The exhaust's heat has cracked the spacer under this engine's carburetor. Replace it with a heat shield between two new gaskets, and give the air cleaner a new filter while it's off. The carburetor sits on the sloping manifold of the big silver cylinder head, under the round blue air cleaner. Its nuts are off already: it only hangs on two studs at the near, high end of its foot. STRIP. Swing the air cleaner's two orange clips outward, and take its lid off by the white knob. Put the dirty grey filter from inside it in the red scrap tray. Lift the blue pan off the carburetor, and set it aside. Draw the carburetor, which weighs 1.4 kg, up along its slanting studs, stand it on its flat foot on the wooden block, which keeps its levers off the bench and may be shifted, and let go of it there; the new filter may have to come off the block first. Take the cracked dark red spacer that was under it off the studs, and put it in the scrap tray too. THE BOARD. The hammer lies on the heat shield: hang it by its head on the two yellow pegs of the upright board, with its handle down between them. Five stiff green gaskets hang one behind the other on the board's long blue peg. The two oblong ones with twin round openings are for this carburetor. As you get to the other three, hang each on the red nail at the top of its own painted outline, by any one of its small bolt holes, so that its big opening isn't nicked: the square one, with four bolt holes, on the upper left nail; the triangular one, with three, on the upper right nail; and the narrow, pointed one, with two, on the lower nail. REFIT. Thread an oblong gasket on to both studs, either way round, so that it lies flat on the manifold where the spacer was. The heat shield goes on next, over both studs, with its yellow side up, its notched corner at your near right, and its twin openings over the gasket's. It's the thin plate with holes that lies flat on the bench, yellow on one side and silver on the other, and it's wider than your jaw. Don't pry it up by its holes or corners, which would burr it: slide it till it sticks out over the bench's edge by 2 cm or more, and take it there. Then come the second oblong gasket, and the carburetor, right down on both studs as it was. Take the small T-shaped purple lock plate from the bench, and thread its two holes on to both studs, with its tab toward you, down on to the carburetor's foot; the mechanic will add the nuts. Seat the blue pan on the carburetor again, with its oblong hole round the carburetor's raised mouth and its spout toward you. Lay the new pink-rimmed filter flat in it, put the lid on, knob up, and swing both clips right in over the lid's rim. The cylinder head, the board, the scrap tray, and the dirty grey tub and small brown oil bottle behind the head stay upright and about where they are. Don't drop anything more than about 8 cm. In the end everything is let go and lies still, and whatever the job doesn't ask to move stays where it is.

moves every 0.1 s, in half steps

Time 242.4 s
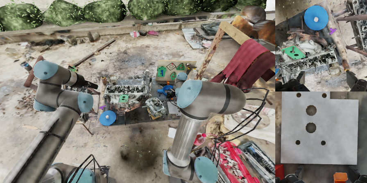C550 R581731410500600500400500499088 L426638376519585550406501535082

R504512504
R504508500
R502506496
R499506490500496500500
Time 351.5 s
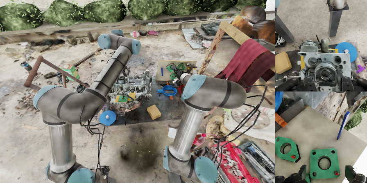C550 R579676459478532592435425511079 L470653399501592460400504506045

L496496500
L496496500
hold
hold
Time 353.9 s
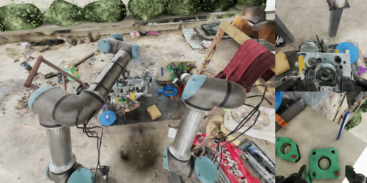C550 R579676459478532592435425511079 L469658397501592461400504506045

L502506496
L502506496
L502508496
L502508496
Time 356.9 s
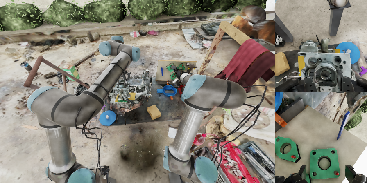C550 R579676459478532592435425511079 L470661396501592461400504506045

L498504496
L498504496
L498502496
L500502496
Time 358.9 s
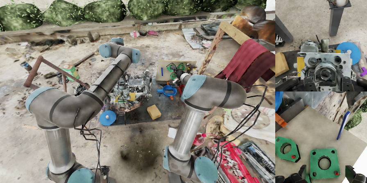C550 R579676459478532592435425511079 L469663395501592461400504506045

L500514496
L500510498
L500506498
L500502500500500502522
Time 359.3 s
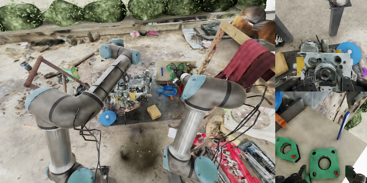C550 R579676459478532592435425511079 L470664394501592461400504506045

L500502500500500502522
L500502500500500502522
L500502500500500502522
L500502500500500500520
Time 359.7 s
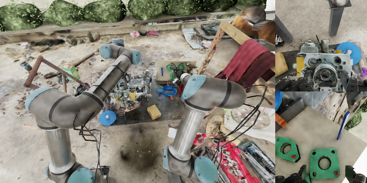C550 R579676459478532592435425511079 L470664394501592461400503506064

hold
hold
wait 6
L500490504
L499480508
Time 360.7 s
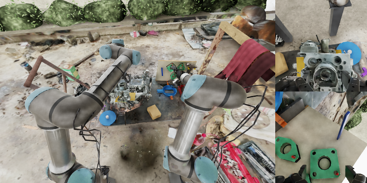C550 R579676459478532592435425511079 L470665394501592461400504506066

L499468514500500502485
L500462516500500502485
L500462516500500502485
L498462516
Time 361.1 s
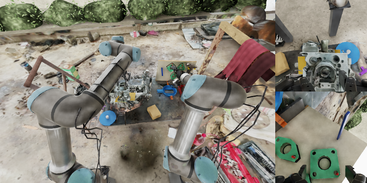C550 R579676459478532592435425511079 L470660396501592461400503506053

L498464516500500500483
L499472512500500500488
L499482510500500500488
L499490506500500500488
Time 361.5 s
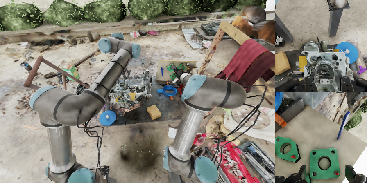C550 R579676459478532592435425511079 L470657397501592461400503506041

L500494504
hold
hold
hold
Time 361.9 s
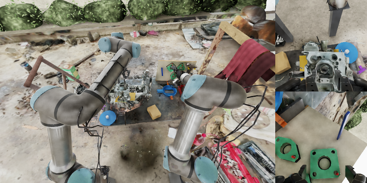C550 R579676459478532592435425511079 L470656398501592461400503506039

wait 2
L498502500
L494502501504500498500
L483502504510498497500
L471502505517496494500
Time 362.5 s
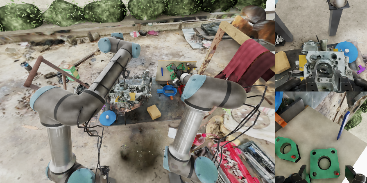C550 R579676459478532592435425511079 L469657398501592461400503506039

L459498508525494492500
L445498507533492489500
L433498506539490488500
L421498502548490487500
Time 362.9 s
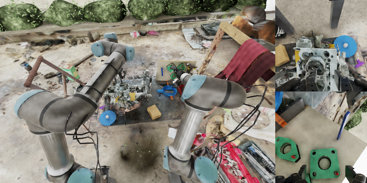C550 R579676459478532592435425511079 L463657399506596474400507503039

L412498498551488487500
L403498489556486485500
L395498480560486486500
L388498469564484486500
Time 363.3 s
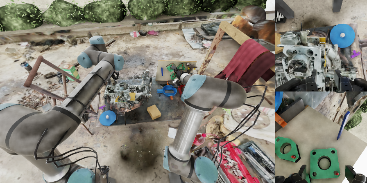C550 R579676459478532592435425511079 L453657399512599493401512501039

L384500457565484488500
L383500446565482488500
L384502435565482490500
L387502425565482492500
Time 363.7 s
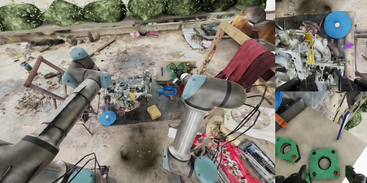C550 R579676459478532592435425511079 L438657393517596524402518497039

L389504417563482492500
L396506412559482494500
L404508410555484495500
L414508411551484495500
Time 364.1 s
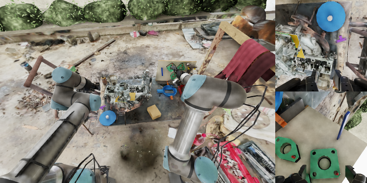C550 R579676459478532592435425511079 L425657383516586548402521495039

L426508416545486496500
L437508424538488498500
L452508437532490499500
L464506452524494498500
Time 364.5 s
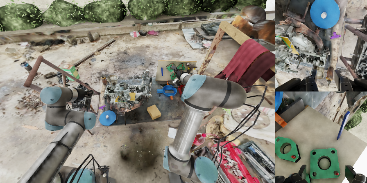C550 R579676459478532592435425511079 L417658375514577563403524494039

L479504470516496500500
L488502481508498499500
L493500489
L497500494
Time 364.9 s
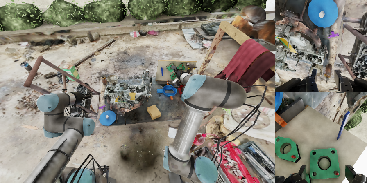C550 R579676459478532592435425511079 L415659372514573567403524493039

hold
hold
L502506502
L503522514500498502500
L505546531499496506500
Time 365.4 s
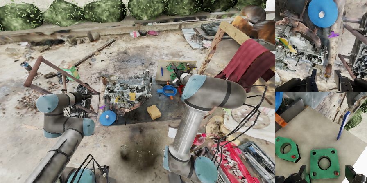C550 R579676459478532592435425511079 L415659372514573567403524493039

L508576547499492508500
L512606561499490512500
L516634568501488514500
L518656568500486516500
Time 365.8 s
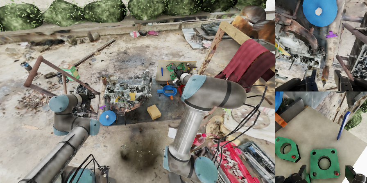C550 R579676459478532592435425511079 L416671379508574567403520490039

L520672562502484518500
L521680550504482520500
L521680536506482521500
L516674520506482521500
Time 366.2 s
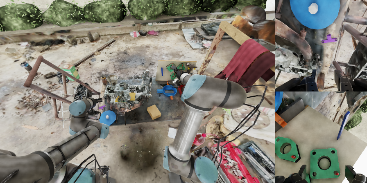C550 R579676459478532592435425511079 L418692385497573568402512483039

L512662503508482521500
L507646489510482519500
L502626478510484519500
L499604472510486517500
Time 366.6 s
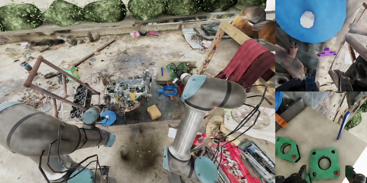C550 R579676459478532592435425511079 L419710385486570570403505476039

L495582469511488515500
L495562473509490511500
L494542479507494509500
L495526485504496504500
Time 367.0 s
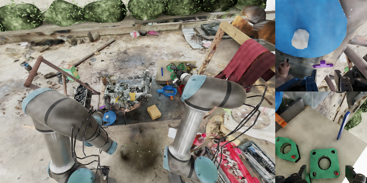C550 R579676459478532592435425511079 L418718382480566572404501472039

L499514492
L500508496
L502504498
hold
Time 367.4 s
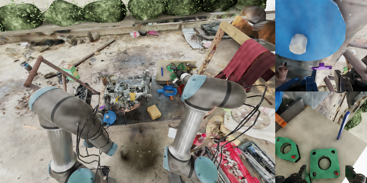C550 R579676459478532592435425511079 L418720381479566572404501471039

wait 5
L497508510
L494514518
L494522525
L491524529
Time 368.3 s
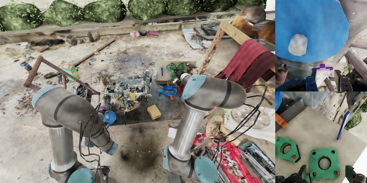C550 R579676459478532592435425511079 L418721383479566572404500471039

L491526529
L492522525
L492520523
L492518521
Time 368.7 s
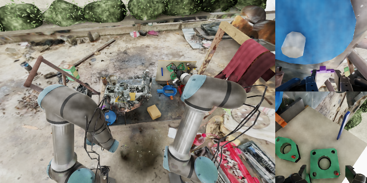C550 R579676459478532592435425511079 L417724386479566572404500471039

L494518522
L494516518
L494514516
L494512516
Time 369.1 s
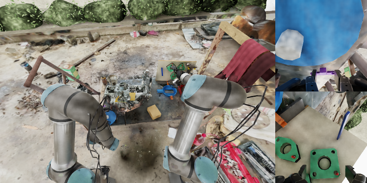C550 R579676459478532592435425511079 L417726388479566572404500471039

L495510512
L495506510
L497504506
L498502504
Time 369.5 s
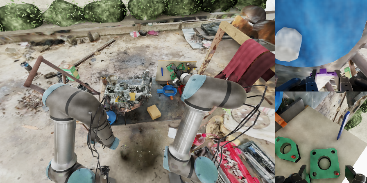C550 R579676459478532592435425511079 L416727389479566572404500471039

L498502502502500500461
L498500502502500500461
L498500500500500500461
hold
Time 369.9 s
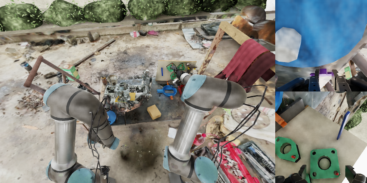C550 R579676459478532592435425511079 L416727389479565573404501471021

L498500500500500500473
L500500500500500500486
L500500500500500500487
L500500500500500500487
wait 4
L500492498
L500486498
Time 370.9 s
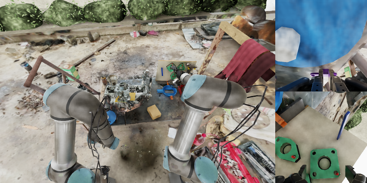C550 R579676459478532592435425511079 L416727389479566572404500471014

L500478496
L503472494
L503470494
L503468494
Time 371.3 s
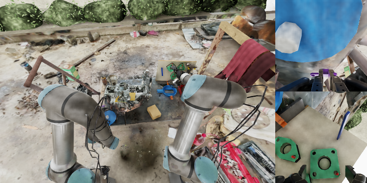C550 R579676459478532592435425511079 L416724389479566572404500471014

L502476496
L500484496
L500490498
L500496498
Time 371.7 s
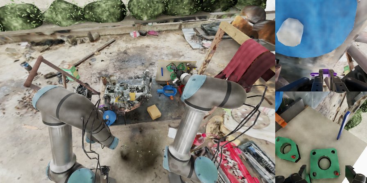C550 R579676459478532592435425511079 L416722388479566572404500471014

L502498500
hold
L502488496
L503476494500502500490
L503470492
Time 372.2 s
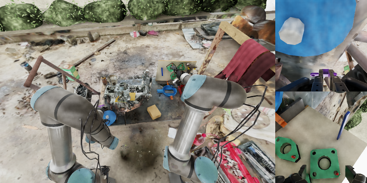C550 R579676459478532592435425511079 L416721388479565572404500471014

L503462488498504500490
L505460488
L505456486498506500490
L506456484
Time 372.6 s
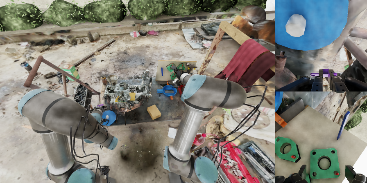C550 R579676459478532592435425511079 L417716387480566572404500473014

L503464488
L505464486
L505464486498504500490
L508460485
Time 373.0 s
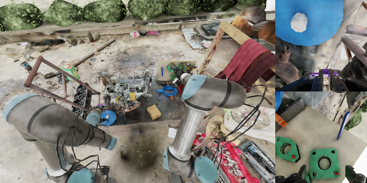C550 R579676459478532592435425511079 L417711385481566572403500474014

L508458483498506500490
L508464485
L508464485
L510464483498504500490
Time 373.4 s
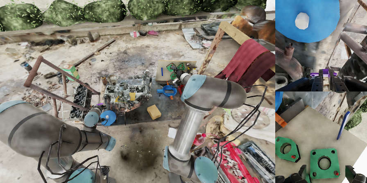C550 R579676459478532592435425511079 L418706383482567572403500476014

L512460483498506500490
L512458481498506500490
L510464483
L512466483
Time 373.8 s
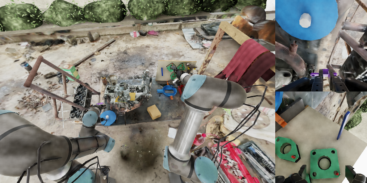C550 R579676459478532592435425511079 L419701381484567572402500478014

L512466481498504500490
L514464479498504500490
L516462479498506498490
L514468481
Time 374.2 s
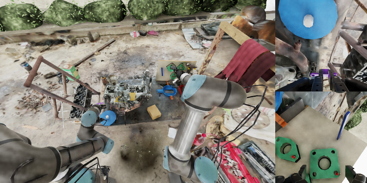C550 R579676459478532592435425511079 L421697379485568572402500480014

L516468481
L516468479498504500490
L518466480498504500490
L518464478498506500490
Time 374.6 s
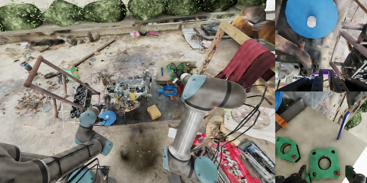C550 R579676459478532592435425511079 L423693376487568572402501482014

L516470481
L518470480
L522470480498504500490
L524468478498504500490
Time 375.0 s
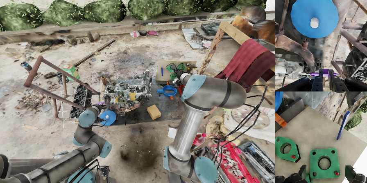C550 R579676459478532592435425511079 L425689374488569572401501484014

L524468478496506500490
L522472482
L524472482
L526472480498506500490
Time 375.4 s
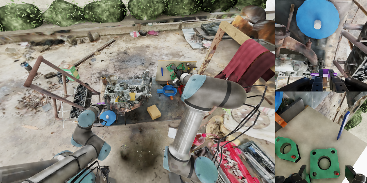C550 R579676459478532592435425511079 L428686371490570571401500486014

L528470481
L530468479498506500490
L526474482
L526474482
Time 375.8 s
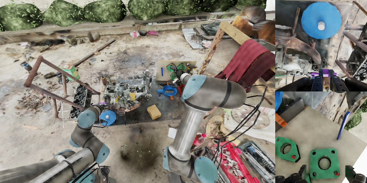C550 R579676459478532592435425511079 L431683369491570571401500488014

L528474483498504498490
L532474483498506498490
L534472481498506498490
L528478485
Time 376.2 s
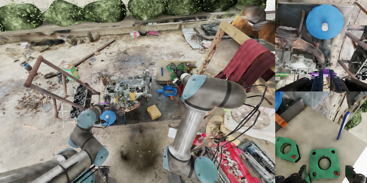C550 R579676459478532592435425511079 L434680367493571570401501490014

L529478487
L531478487498504500490
L536478485498506500490
L540476486498506500490
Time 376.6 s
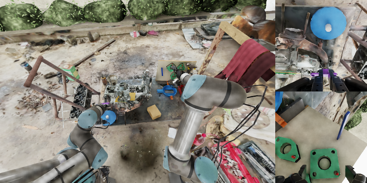C550 R579676459478532592435425511079 L438677365495571570400501492014

L533480487
L533480489
L535482489498504500490
L539480490498506500490
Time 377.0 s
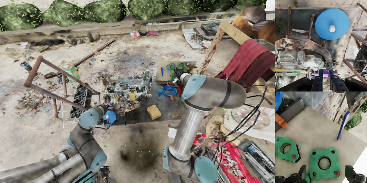C550 R579676459478532592435425511079 L442675363496572570400501494014

L541480488498506500490
L535484491
L537484492
L539484494498504500490
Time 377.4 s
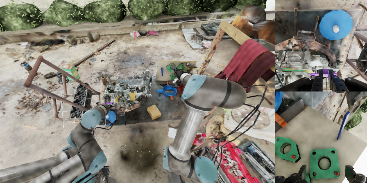C550 R579676459478532592435425511079 L447673362498572569400501496014

L541484494498504498490
L541484496498506498490
L539486496
L536488497
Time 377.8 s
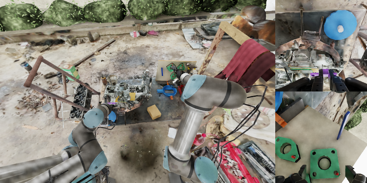C550 R579676459478532592435425511079 L451671361499573569400502498014

L534490497
L532490499500504500490
L530492499
L528494501
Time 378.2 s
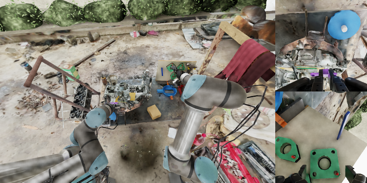C550 R579676459478532592435425511079 L455670361501573569400502499014

L524494500
L522494500498502500490
L520494500
L518496502
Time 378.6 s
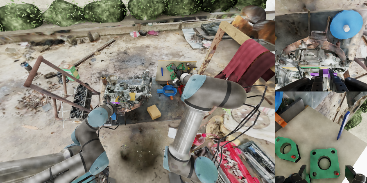C550 R579676459478532592435425511079 L458669361501573568400502500014

L516498502
L514498501
L512498501500502500490
L512498501
